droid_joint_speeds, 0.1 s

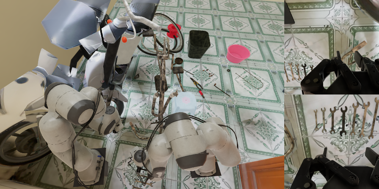R joints 98 36 -2 -142 7 179 14, -34 44 211, 0 2 -100, -96 28 0, 87. L joints -35 14 -6 -170 -10 183 74, 235 209 278, -1 0 -100, 96 -27 -1, 39. Camera -167 18 1434, 53 -2 -85, -7 -100 -2

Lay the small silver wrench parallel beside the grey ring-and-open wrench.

[-0.02, 0.01, 0.01, 0.01, 0.00, 0.01, 0.00, 0.00, 0.00, 0.00, 0.00, 0.00, 0.00, 0.00, 0.00, 0.56]
